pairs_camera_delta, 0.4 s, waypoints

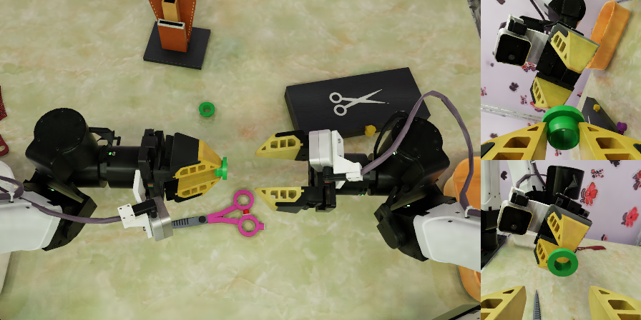R 31 16 564, -100 -3 -1, 2 -96 26, 45. L -37 11 564, 100 2 3, -4 65 76, 22. Camera 707, 4 -42 -91

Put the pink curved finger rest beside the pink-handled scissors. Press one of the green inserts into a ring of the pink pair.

R: position x=-19 y=-1 z=+1 rotation rx=-0.1 ry=+0.5 rz=+0.1 grip=+1 | L: position x=+0 y=+1 z=+0 rotation rx=+0.0 ry=+0.1 rz=+0.3 grip=-22
